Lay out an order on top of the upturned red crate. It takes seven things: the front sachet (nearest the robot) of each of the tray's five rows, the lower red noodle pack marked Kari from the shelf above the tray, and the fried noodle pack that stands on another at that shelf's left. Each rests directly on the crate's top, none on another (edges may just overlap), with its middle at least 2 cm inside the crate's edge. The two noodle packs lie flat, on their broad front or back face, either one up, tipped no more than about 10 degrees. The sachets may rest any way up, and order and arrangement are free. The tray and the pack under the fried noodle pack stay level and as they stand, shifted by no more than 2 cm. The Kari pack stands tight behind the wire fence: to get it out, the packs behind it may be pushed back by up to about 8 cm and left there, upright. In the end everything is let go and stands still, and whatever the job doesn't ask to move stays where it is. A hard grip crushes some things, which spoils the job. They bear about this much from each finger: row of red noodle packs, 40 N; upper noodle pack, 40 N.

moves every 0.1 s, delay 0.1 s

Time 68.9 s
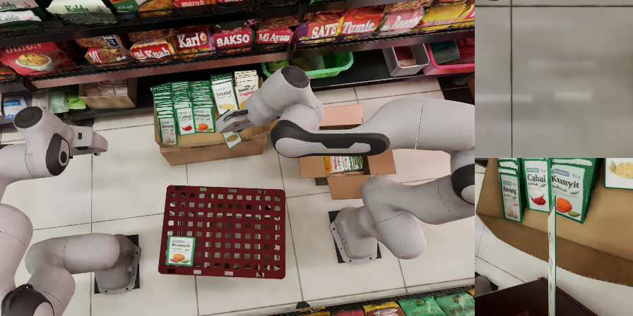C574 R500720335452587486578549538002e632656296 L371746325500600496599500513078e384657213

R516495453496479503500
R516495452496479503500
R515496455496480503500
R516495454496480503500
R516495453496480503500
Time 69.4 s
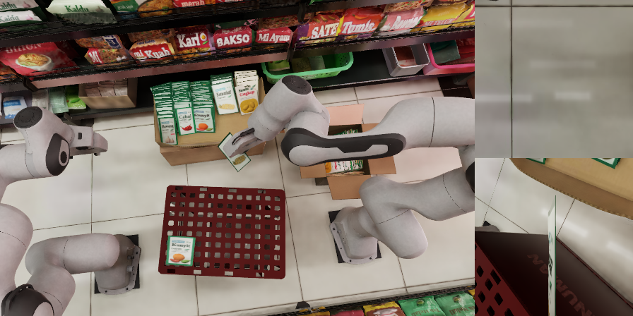C574 R505719318458585470568552552002e640660301 L371746325500600496599500513078e384657213

R516495455496480503500
R516494454495480503500
R516494453495480503500
R514494455495481503500
R514494453494481503500
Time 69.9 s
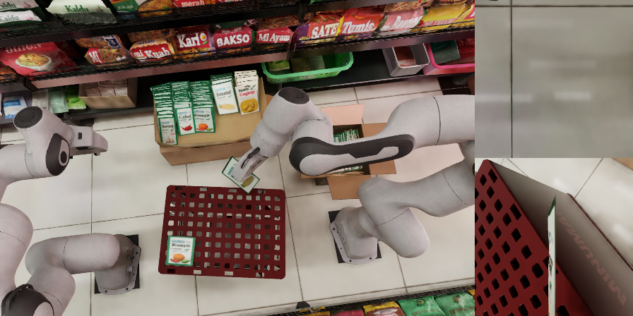C574 R509719301467584456555554563002e644664306 L371746325500600496599500513078e384657213

R515494452493480503500
R514493454493481503500
R514493453492481504500
R514493452492480504500
R514493455492481503500
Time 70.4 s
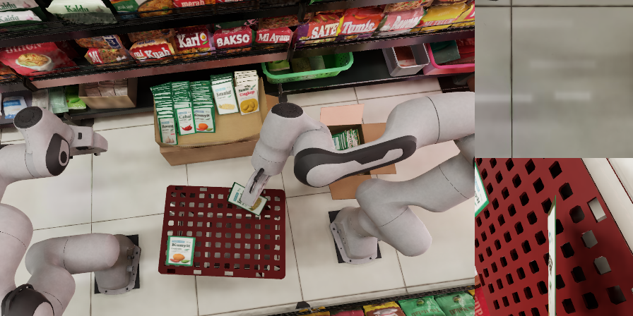C574 R514719285479581445540558571002e644667312 L371746325500600496599500513078e384657213

R515493454492481503500
R515493453492481503500
R514493456492482503500
R514493455492481503500
R514494454491481503500
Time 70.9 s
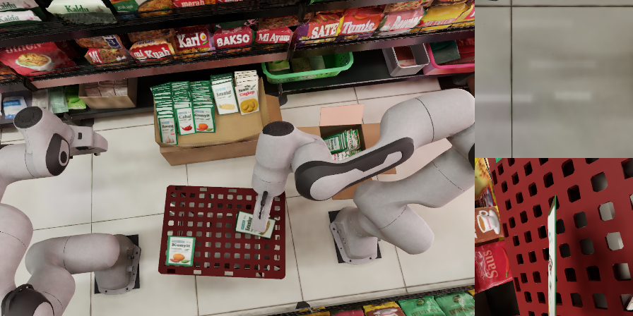C574 R519718268493577437523563574002e641669317 L371746325500600496599500513078e384657213

R513494456491482502500
R512502461492484502500
R510508467493486502500
R508512473493489502500
R506511480494492502500
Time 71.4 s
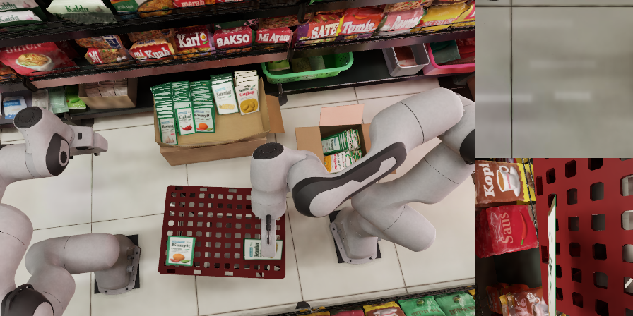C574 R523719253507574433508567574002e635669321 L371746325500600496599500513078e384657213

R502511487495496502500
R499511491495498503500
R497511494496500503500
R496510495496500503500
R495510495497501503500
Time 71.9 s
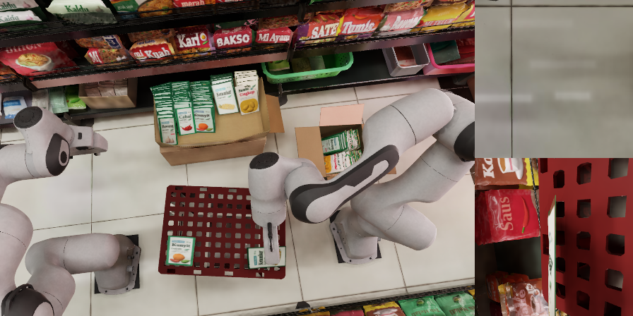C574 R525724249512572432504568573002e632670322 L371746325500600496599500513078e384657213

R495509495497501503500
R494509495497501503500
R494509496497501503500
R494507496498501503500
R495507496498501503500
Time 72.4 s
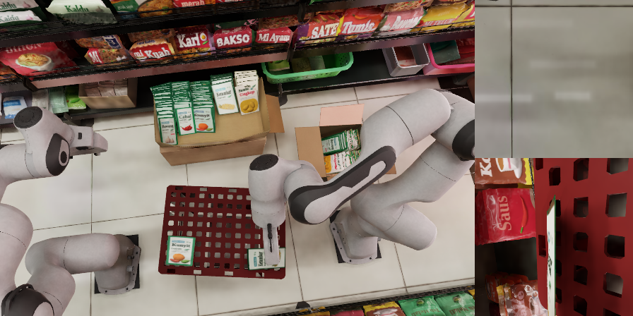C574 R525726248512571431504570572002e631670323 L371746325500600496599500513078e384657213

R495506496499501503500
R495506496499501503500
R495506497499501503500
R495506497499501503500
R496505497
R497504499
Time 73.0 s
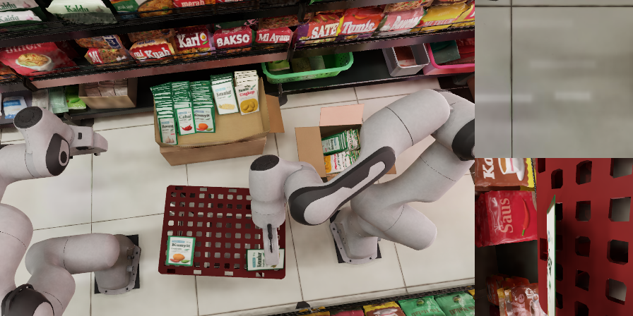C574 R525727247510570430503570571002e631670323 L371746325500600496599500513078e384657213

R497503501
R498502502
R498502502
R499501502
R499500502
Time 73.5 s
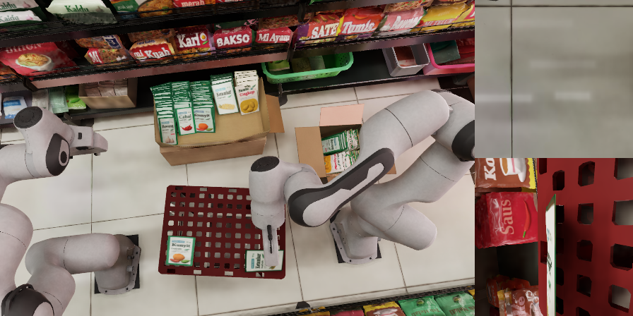C574 R524728246509570429502571570002e631669322 L371746325500600496599500513078e384657213

R499500503
R500498501
R500497500
R500497500
R500497500
R500497500
R500497500
R500497500
R500497500
R500497500
R500497501
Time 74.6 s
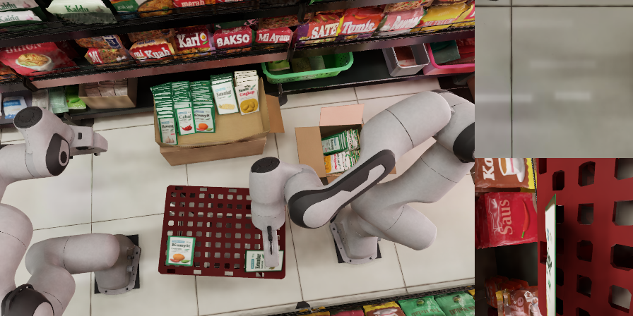C574 R524728246509571430502570571002e631669321 L371746325500600496599500513078e384657213

R500497501
R500498501
R501498501
R501498500
R501498500
R501499500
R502499500
R502499500
R502499500
R502499500
R502499500
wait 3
R501499500499500500514
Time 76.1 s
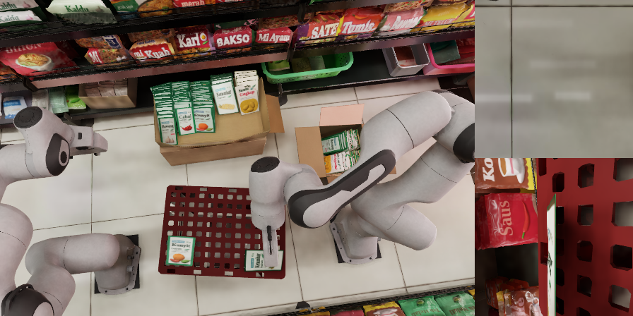C574 R524728246509571430503570571002e631669321 L371746325500600496599500513078e384657213

R501499500499500500512
R501499500499500500508
hold
hold
hold
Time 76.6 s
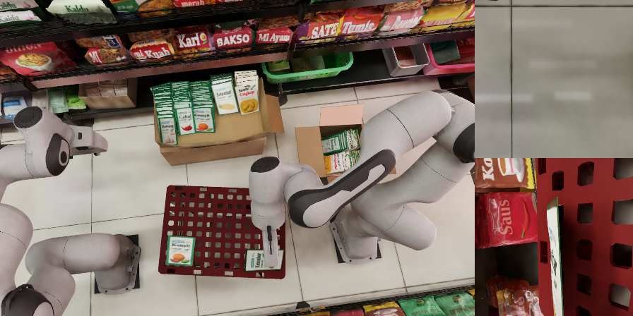C574 R524728246509571430503570571012e631669321 L371746325500600496599500513078e384657213

hold
hold
hold
hold
hold
hold
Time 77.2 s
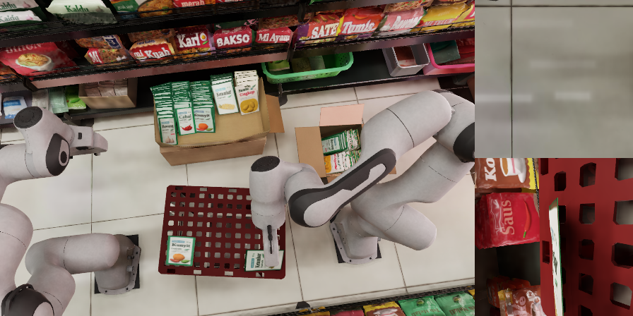C574 R524727246509570429503571571012e631669322 L371746325500600496599500513078e384657213

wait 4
R501501510500499500506
R501500521500499500506
R501489530500500501506
R500477537
R497468545506503502500
R494465551511507500500
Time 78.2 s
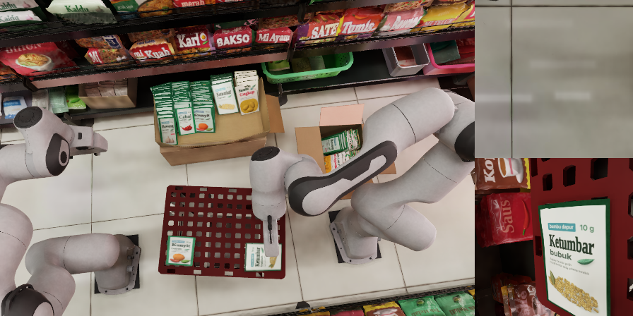C574 R525724253510568428506572569018e635670322 L371746325500600496599500513078e384657213

R491476553517512498500
R489488553520516496500
R491498538517512497500
R490505538518512496500
R488509541520514495500
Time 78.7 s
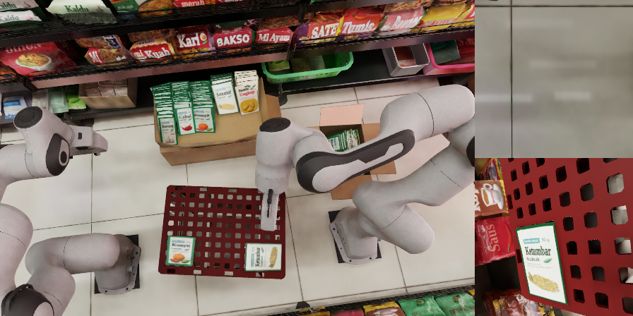C574 R524716270501576435518563575018e642671319 L371746325500600496599500513078e384657213

R488508534518511495500
R487508538520512494500
R486508543521514494500
R487507536519511494500
R486507540520513494500
